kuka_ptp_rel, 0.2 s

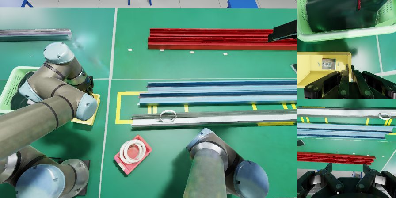R joints 45 -128 110 -96 -71 -42, 375 -387 440, 50 -2 -87, -2 100 -4, 88. L joints 61 -94 137 -133 -91 72, 373 274 66, -1 0 -100, 99 -17 -1, 8. Camera 71 2 747, 38 -2 -93, -2 -100 2

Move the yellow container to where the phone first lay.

L: PTP_REL {A1 0.00, A2 1.42, A3 0.74, A4 -2.13, A5 0.00, A6 0.00}
L: GRIP(0.0)
